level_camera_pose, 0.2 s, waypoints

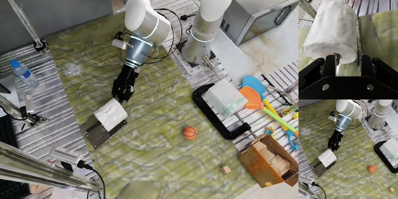R -124 823 379, -37 57 -73, -62 43 65, 35. Camera 891, 3 89 45, 100 -4 0
R469706345463557427438543565035

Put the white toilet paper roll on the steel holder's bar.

R465707342462557427438542566000
